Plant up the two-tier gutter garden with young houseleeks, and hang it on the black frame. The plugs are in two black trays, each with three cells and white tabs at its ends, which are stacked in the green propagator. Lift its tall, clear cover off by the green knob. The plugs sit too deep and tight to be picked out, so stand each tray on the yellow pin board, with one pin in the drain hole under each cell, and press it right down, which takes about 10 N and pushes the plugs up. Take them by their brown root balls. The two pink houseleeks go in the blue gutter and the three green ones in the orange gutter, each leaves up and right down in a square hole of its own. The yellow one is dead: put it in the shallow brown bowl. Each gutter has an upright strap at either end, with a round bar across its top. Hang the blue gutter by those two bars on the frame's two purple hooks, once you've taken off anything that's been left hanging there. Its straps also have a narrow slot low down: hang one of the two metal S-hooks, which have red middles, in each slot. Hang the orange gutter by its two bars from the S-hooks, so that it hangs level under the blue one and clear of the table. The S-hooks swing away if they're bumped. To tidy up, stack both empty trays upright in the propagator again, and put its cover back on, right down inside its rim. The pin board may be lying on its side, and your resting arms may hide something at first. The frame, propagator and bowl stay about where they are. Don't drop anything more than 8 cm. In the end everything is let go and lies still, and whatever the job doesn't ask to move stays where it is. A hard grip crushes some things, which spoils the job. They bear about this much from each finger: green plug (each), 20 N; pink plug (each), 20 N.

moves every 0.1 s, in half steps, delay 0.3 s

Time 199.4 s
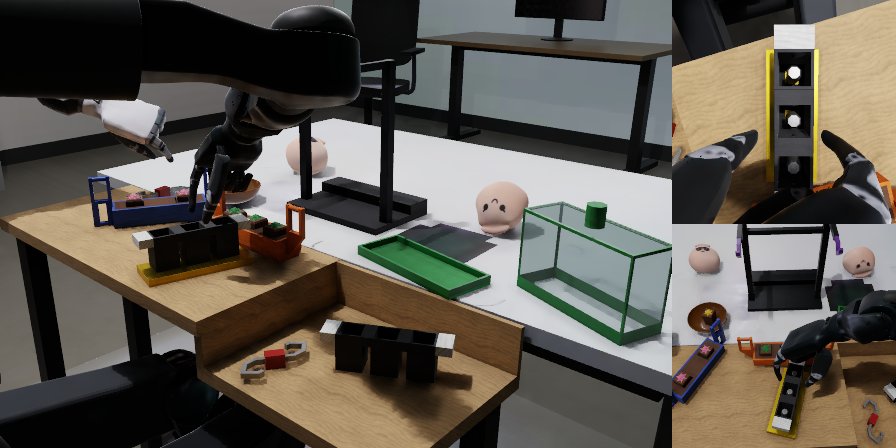C519 R450580488470594484449499586049e492517418 L414582576531579552586500449035e334522537

hold
R498510498
R494518499
R492526501
R490530502
R490530502
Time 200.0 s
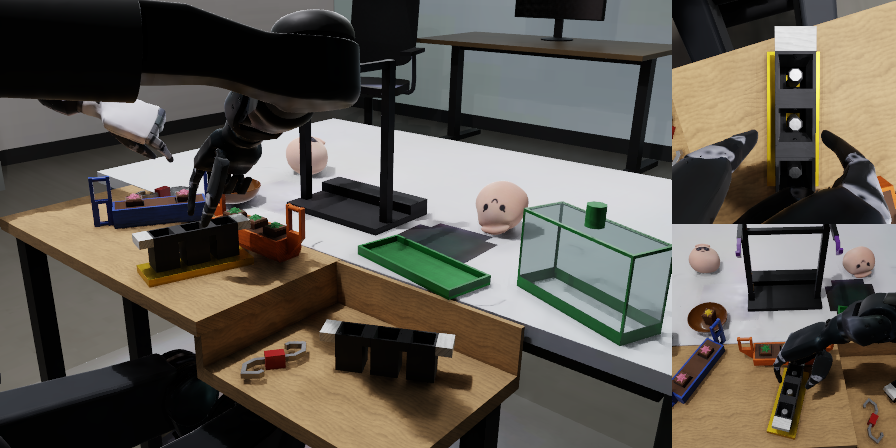C519 R450581488470594484450499586049e492518418 L414582576531579552586500449034e334522537

R490528502
R492524501
R492520501
R494514501500500500494
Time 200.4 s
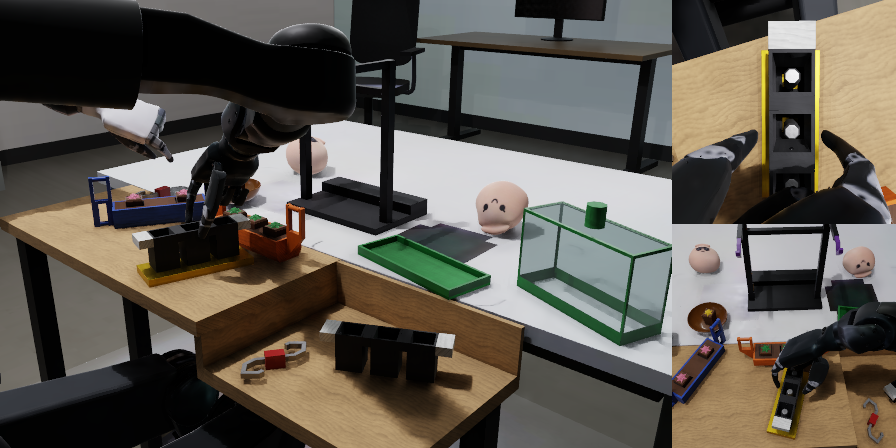C519 R448586488470594484450499586049e491521419 L414582576531579552586500449034e334522537

R496506501500500500494
hold
hold
hold
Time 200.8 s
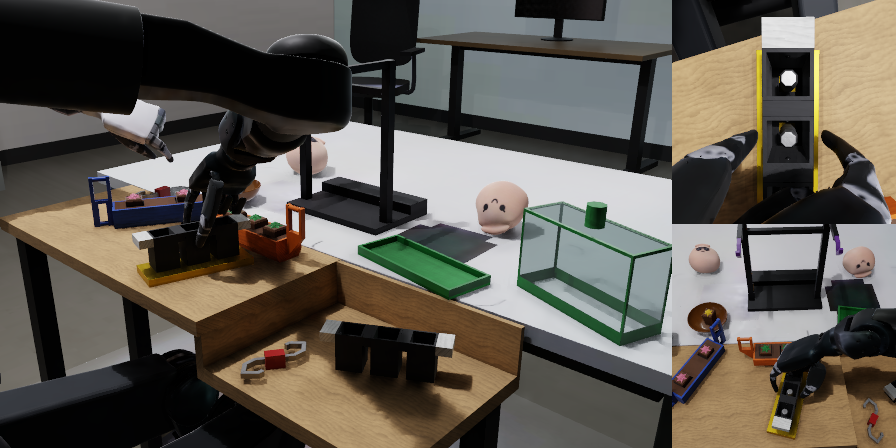C519 R447589488470594484450499586049e490523420 L414582576531579552586500449034e334522537

hold
R500502500500500500460
R500502500500500500460
R500502500500500500470
R500500500500500500470
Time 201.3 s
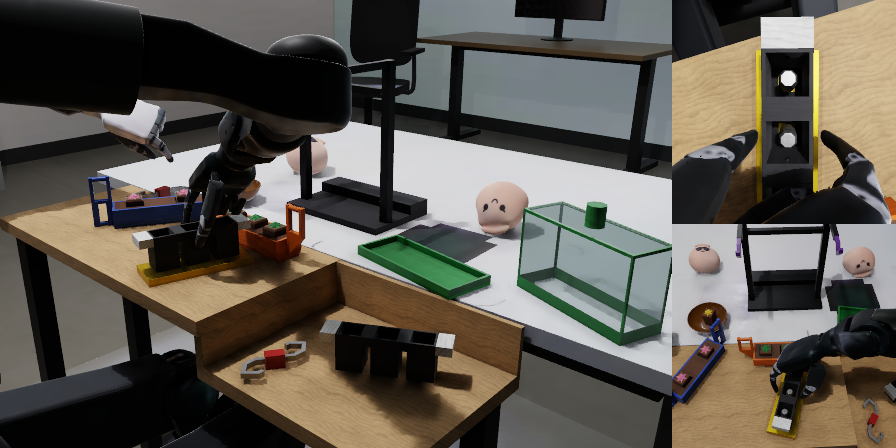C519 R447589488470594484450499586042e490524420 L414582576531579552586500449034e334522537

R500500500500500500470
R502496502
R502488502
R505478503
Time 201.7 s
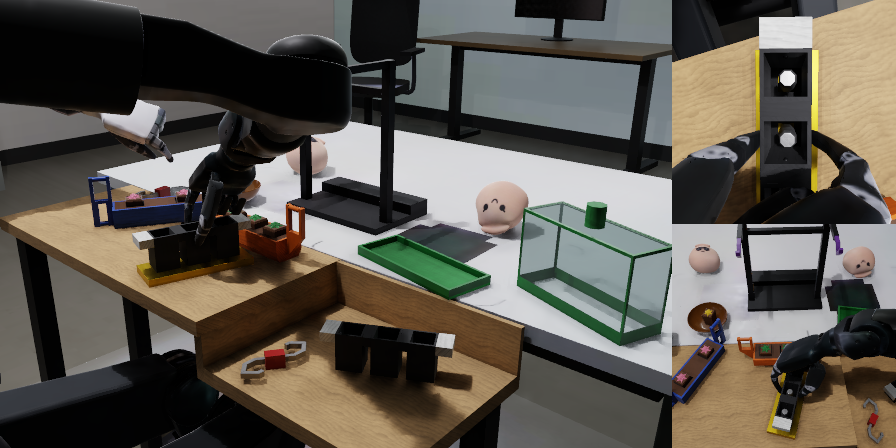C519 R447589488470594484450499586035e490523420 L414582576531579552586500449034e334522537

R505468503
R505456505e507482495
R507446505e507478493
R505446503
R507446503
R507450505
